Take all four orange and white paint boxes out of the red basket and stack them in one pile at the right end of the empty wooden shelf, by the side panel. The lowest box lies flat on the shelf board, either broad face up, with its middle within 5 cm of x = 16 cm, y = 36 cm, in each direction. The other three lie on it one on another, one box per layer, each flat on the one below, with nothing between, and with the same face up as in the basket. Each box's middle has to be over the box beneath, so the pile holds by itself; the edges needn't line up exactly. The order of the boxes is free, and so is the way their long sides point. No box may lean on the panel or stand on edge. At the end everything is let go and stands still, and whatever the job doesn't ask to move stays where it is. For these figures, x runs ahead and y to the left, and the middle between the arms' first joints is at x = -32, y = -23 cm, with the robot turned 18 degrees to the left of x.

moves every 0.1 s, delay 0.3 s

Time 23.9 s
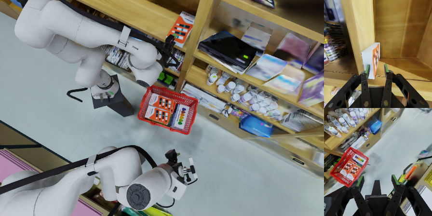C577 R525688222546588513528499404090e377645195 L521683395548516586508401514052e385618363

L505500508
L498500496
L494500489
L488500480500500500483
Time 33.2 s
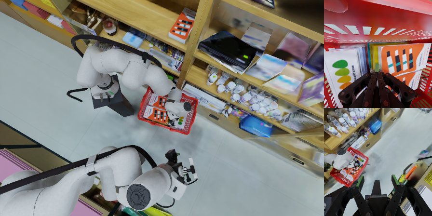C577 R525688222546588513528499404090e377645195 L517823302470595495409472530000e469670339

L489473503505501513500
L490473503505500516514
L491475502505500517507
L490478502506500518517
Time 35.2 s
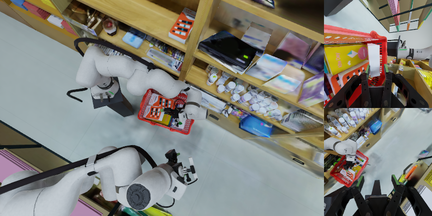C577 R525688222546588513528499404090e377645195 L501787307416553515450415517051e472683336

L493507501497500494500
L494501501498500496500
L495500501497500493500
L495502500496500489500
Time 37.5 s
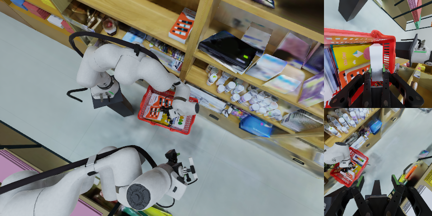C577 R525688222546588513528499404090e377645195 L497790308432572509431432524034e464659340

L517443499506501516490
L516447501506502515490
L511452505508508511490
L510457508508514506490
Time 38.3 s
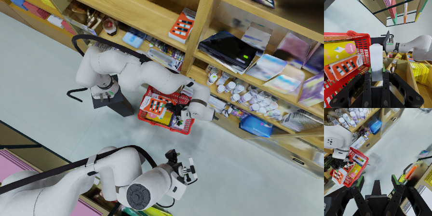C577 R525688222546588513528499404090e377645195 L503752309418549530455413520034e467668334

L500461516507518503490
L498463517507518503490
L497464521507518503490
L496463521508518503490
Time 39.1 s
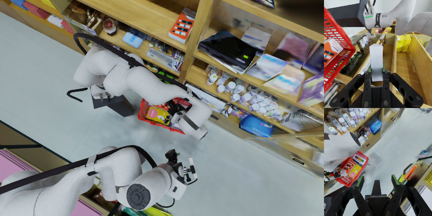C577 R525688222546588513528499404090e377645195 L502721321442530576476405519034e456656325

L495463520507519503490
L495463518507519503490
L496463517507519503490
L496461515508519503490
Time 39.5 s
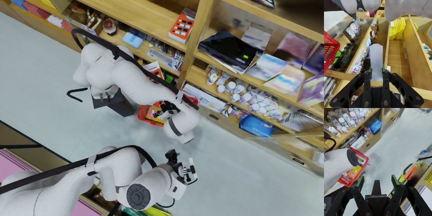C577 R525688222546588513528499404090e377645195 L498704329465517592487402514034e443641328

L498462512508519503490
L499462510507519503490
L501462507507519503490
L503461505507519503490
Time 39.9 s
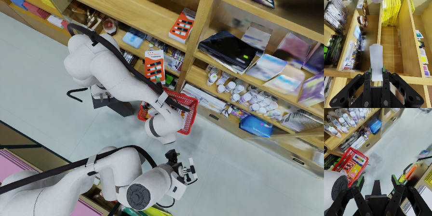C577 R525688222546588513528499404090e377645195 L495690334487508599494400507034e430630332

L503476502505512502490
L503491501502504500490
L506501500
L505500499
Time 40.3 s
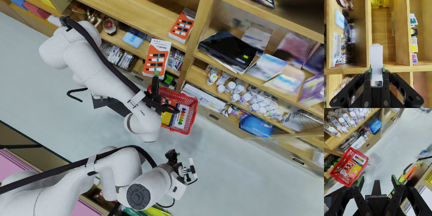C577 R525688222546588513528499404090e377645195 L494676337512499599500400499034e415622338

L503496498
L502495498
L503497498
L503497498
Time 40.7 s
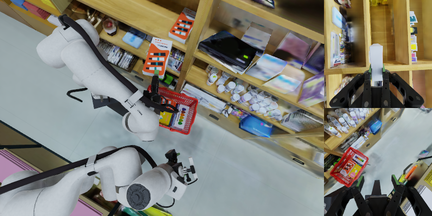C577 R525688222546588513528499404090e377645195 L495676337512498599500400498034e414622339

L503497498
L503497498
L503497498
L502497498
L501498499
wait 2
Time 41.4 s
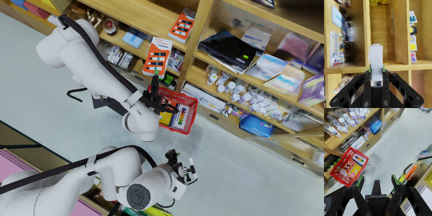C577 R525688222546588513528499404090e377645195 L495675337513498599500400498034e413622339

hold
L507499514500503500490
L513499528500506500490
L514500534499507500490
L512500532499506500490
L513500529500507500490
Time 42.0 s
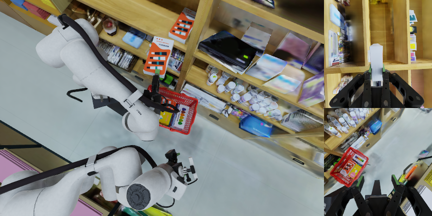C577 R525688222546588513528499404090e377645195 L498675342517497599500400497034e411621341

L514501531500506500490
L514502532500507500490
L515501530500507500490
L514502529500507500490
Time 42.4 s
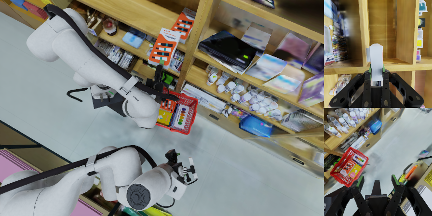C577 R525688222546588513528499404090e377645195 L503675353524498597499400498034e404619346

L514502531499506500490
L516502530499506500490
L515503529499505500490
L515504529
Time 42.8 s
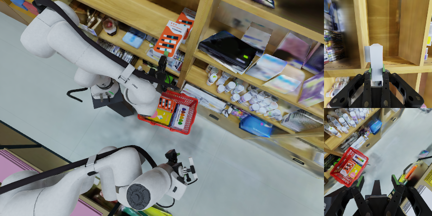C577 R525688222546588513528499404090e377645195 L509675365532497595499400498034e397618351

L515504529
L515504528
L516505528
L517505528
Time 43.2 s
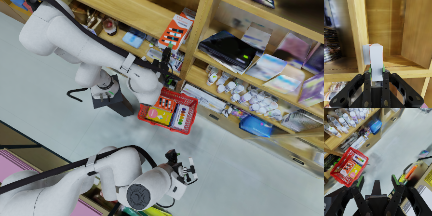C577 R525688222546588513528499404090e377645195 L515676377537498593499400498034e394618354

L514504522
L513506521
L513505520
L510508517
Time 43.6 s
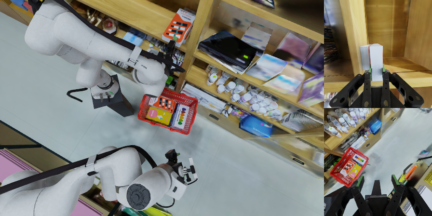C577 R525688222546588513528499404090e377645195 L521678389537498593500400498034e397618355

L505510507
L500506496
L499505497
L499504501499500499518
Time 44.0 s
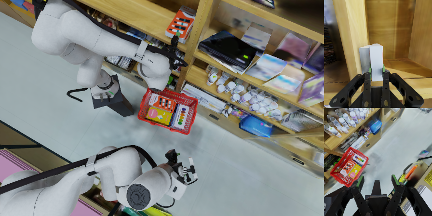C577 R525688222546588513528499404090e377645195 L525681396537498593500400498034e401618355

L499503501499500500518
L499503501499500500518
L500503501499500500512
L500503501
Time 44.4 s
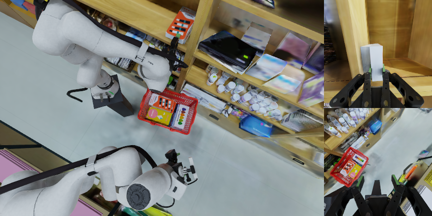C577 R525688222546588513528499404090e377645195 L525681395537497593499400497040e402618355

L500504501
L499504500
L499504500
L499504500
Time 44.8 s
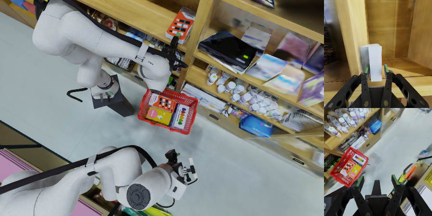C577 R525688222546588513528499404090e377645195 L525681395537497593499400497052e402618355

L499504500
L499504500
L500504500
L493502489
L487501477
L483496476497504501500
L485492485493507503500
L489484504491509505500
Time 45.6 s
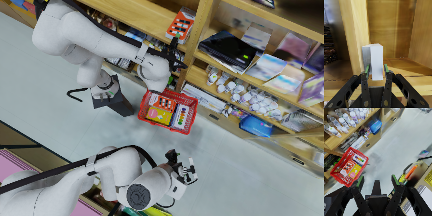C577 R525688222546588513528499404090e377645195 L524682393538498593499400498052e400618355

L492479512492509505500
L500487517494505503500
L506495516495502503500
L512501514497500502500
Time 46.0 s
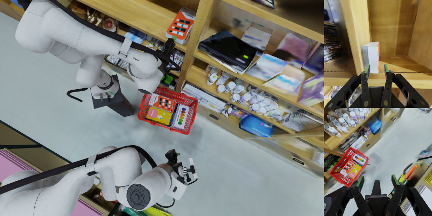C577 R525688222546588513528499404090e377645195 L519677388546508588504400507052e386618358

L512500515497500501500
L510501518498500501500
L511501518498501502500
L509501513
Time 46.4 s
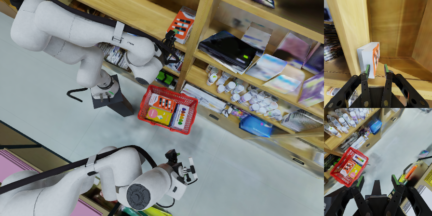C577 R525688222546588513528499404090e377645195 L521674395548515586507401513052e380619360

L505500508
L499500496
L494500489
L488500480500500500483
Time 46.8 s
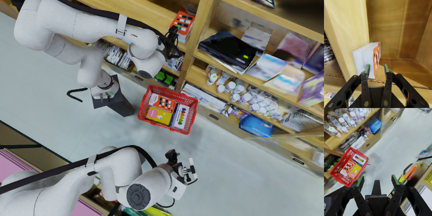C577 R525688222546588513528499404090e377645195 L524675401549518586509402515052e382619361

L485500476500499500483
L490500485500499500485
L492500488500500500478
L492501488499500500483
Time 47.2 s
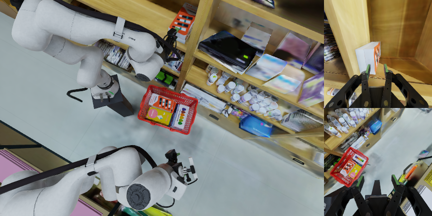C577 R525688222546588513528499404090e377645195 L521674395549517585509402515045e380619361

L490501483499500500485
L493500490500500500495
L495501494500500500483
L495500494500500500483
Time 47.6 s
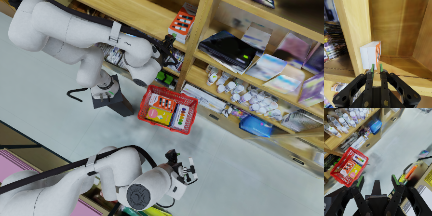C577 R525688222546588513528499404090e377645195 L518674389549517586508402515020e378619360

L495500492500500500485
L495501493500500500495
L495501494
L495500493
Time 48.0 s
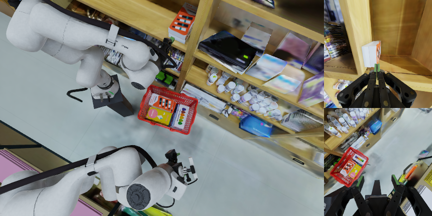C577 R525688222546588513528499404090e377645195 L516674386549517585508401515003e376620360

L495500493
L497501496
L498501499
hold
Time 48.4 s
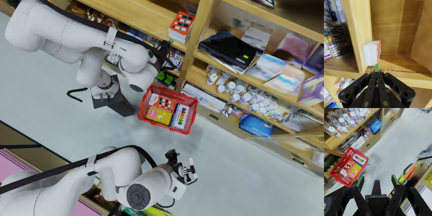C577 R525688222546588513528499404090e377645195 L514674383549517585508401515000e375620360

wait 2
L501504499498499500500e503499499
L505514495494499500500e511497497
L513530489489498501500e524495494
L520545483484496501500e537493490
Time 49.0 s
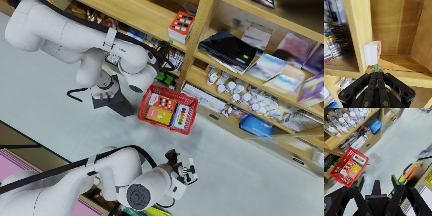C577 R525688222546588513528499404090e377645195 L514675383549517586508402515000e376620360

L524558479479493500500e549494488
L525568473476491499500e555496486
L523578468473488499500e561501486
L522585462471484498500e566506486
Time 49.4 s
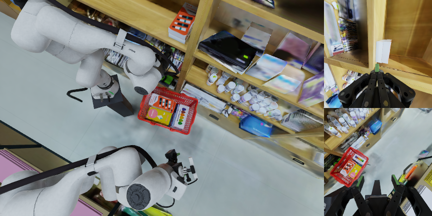C577 R525688222546588513528499404090e377645195 L519689377545534583508406534000e386618358

L521590458470480498500e571513487
L519594454470477498500e573521488
L517595452471473498500e572528489
L514593453472470498500e569535492
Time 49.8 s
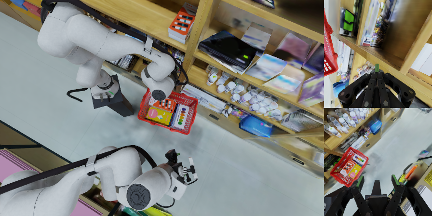C577 R525688222546588513528499404090e377645195 L528728361528568567491432573000e414621352

L512590454474468499500e564541493
L510587457477466499500e558545495
L509581461480466499500e552548497
L508574466483467500500e544548498
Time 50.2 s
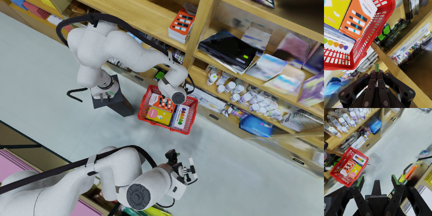C577 R525688222546588513528499404090e377645195 L532763343508589545459462583000e439632348

L505565472486469500500e535545500
L504556479489473501500e528541501
L503545484492478501500e521534501
L503532490494484501500e514525501
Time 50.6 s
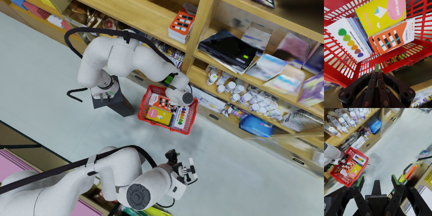C577 R525688222546588513528499404090e377645195 L534797328493598518421483559000e459650347

L503518495497491500500e508515501
L502506498499497500500e503505501
hold
hold
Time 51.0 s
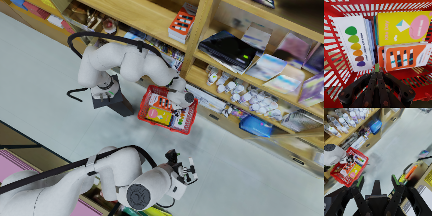C577 R525688222546588513528499404090e377645195 L534814322488599505408487536000e468663347

hold
hold
L497515501499500497500
L494530501498500495500
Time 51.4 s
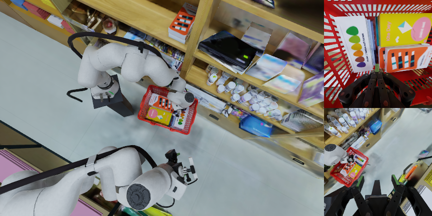C577 R525688222546588513528499404090e377645195 L535815322488599504407487535000e468665347

L493534501498500495500
L497528501499500496500
L502520500
L501519500
L501519500
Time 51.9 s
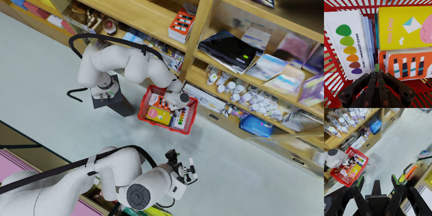C577 R525688222546588513528499404090e377645195 L532825322493600502407493535000e471670347

L498510503502500503500
L492507506504500508500
L488507507505500511500
L488508506504500511500
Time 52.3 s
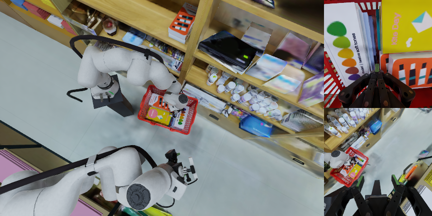C577 R525688222546588513528499404090e377645195 L533832322494600502407494535000e472676346

L493501503502500508500
L498492501502500505500
L499482500502500507500
L496477501503500510500
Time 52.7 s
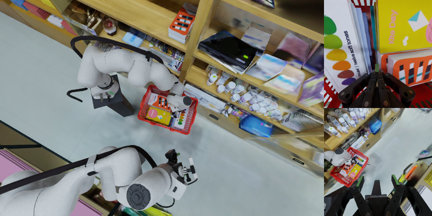C577 R525688222546588513528499404090e377645195 L530833324482598507408481534000e473678345

L493485502503500508500
L493495503501499504500
L491501503
L494499503500499502500
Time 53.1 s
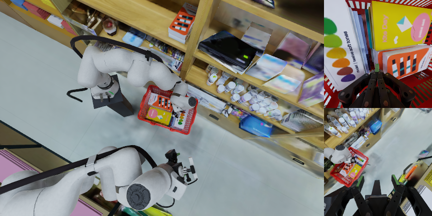C577 R525688222546588513528499404090e377645195 L529826325471595511411469534000e473676345

L497498502
L495499501
L494500501
L494500501
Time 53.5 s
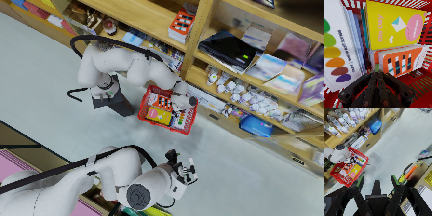C577 R525688222546588513528499404090e377645195 L526826326468594512412466532000e472675345

L495500502
L496500501
L496500501
L496500501
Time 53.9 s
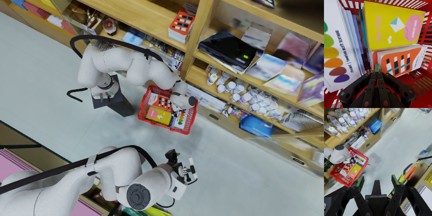C577 R525688222546588513528499404090e377645195 L525825326468594511412466532000e472675345

L496500501
L496500501
L496500501
L497500501
L497500501
L497500501
L497500501
L497500501
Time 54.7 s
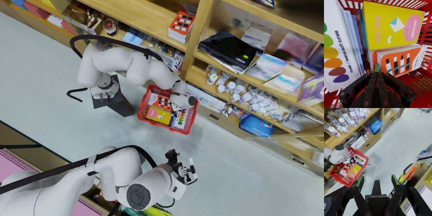C577 R525688222546588513528499404090e377645195 L525825326468594511412466533000e472674346

L497501501
L496495502501499501500
L494489502501499502500
L492480503502499505500
L491476503503500508500
L491474503504500511500
L491474503504500513500
L492474502505500515514
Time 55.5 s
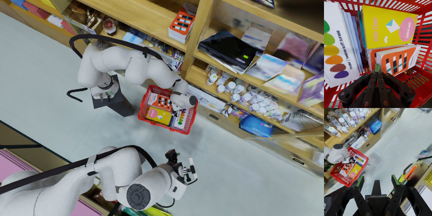C577 R525688222546588513528499404090e377645195 L524820327465593512412463531000e471671346

L493475502505500515507
L493478502505500516517
L491480502505500516508
L491481502505500516521
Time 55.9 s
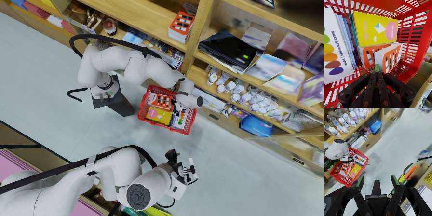C577 R525688222546588513528499404090e377645195 L521808328450585518420447528006e471672344

L488482503506500516511
L487483505505500515513
L487485505505500514500
L489488504505500514500
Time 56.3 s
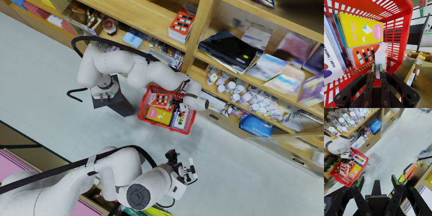C577 R525688222546588513528499404090e377645195 L518799329433570524434428523024e473680342

L490491503505500514500
L494494502503500509508
L497494501501500503508
L496492501500500499516
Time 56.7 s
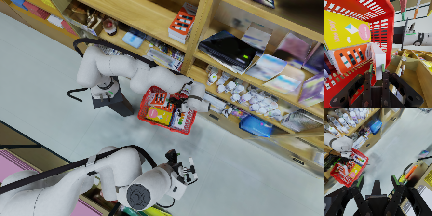C577 R525688222546588513528499404090e377645195 L512792331419552528451415517032e474690340

L494492502499500498510
L492497502497500493510
L492501502496499488500
L491503502496499488500
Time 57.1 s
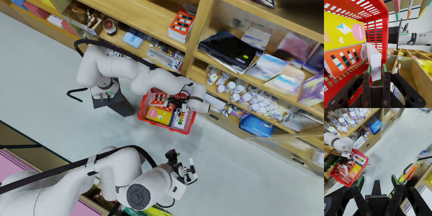C577 R525688222546588513528499404090e377645195 L510789332417547530455412516046e474691339

L492504502497500491500
L494508501498500493500
L495507501498500493500
L497503502497500490500
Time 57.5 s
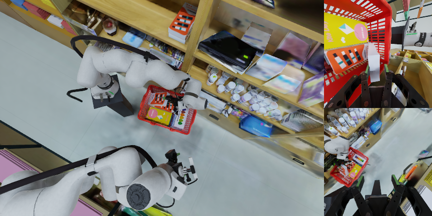C577 R525688222546588513528499404090e377645195 L507789333424560526444420520052e471673343

L498503502496500487500
L498502501497500491460
L498501500499500498460
L502502499500500501460
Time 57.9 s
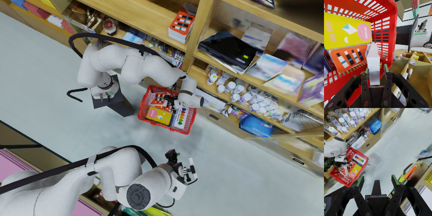C577 R525688222546588513528499404090e377645195 L505791333432569524434428523052e468665344

L503502498500500500460
L502500499500500499468
L501499499500500499469
L502500499500500500469
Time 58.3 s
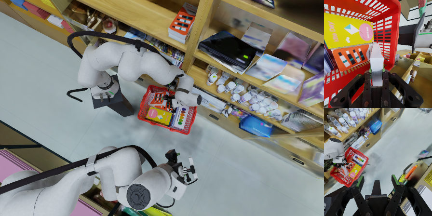C577 R525688222546588513528499404090e377645195 L504792334435573522431431524032e466660346

L502500499
L502500499
hold
hold
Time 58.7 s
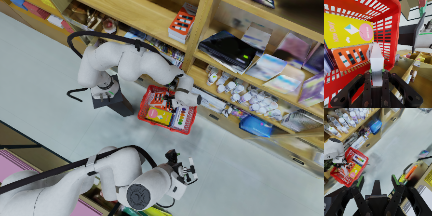C577 R525688222546588513528499404090e377645195 L504792334435573522431432524031e466660346

hold
hold
hold
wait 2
L504486499
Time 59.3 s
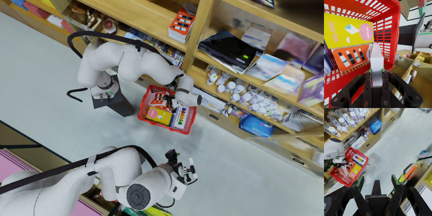C577 R525688222546588513528499404090e377645195 L505792334435573522431431524031e466660346

L508473498501500501490
L511453497503500507490
L510445496504500513490
L510443495505501516490
L509444496506501515490
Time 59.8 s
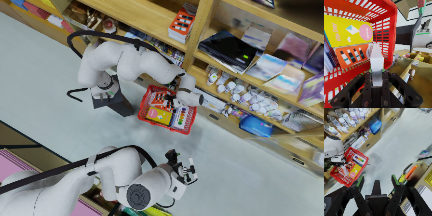C577 R525688222546588513528499404090e377645195 L507784333434572523432430523031e465660345

L505447499507507512490
L504452501508514508490
L499457501508518505490
L496458501508518504490
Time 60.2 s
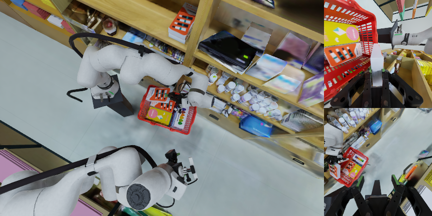C577 R525688222546588513528499404090e377645195 L510761331422555529448416519031e467665342

L494458506507518504490
L492458507507518504490
L490460506507519504490
L489460506508519504490
